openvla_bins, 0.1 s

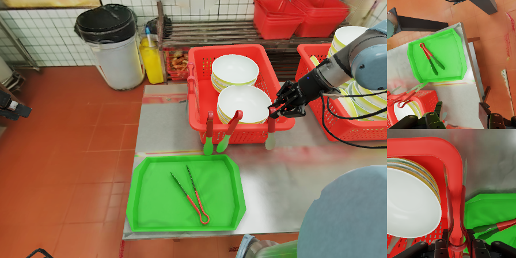R 266 -59 633, -52 47 72, -2 83 -55, 29. L -392 -35 428, 50 38 78, -86 10 51, 54. Camera 745, 0 -60 -80

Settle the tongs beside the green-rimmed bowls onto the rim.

131 129 130 127 124 132 1 128 128 128 128 128 128 157
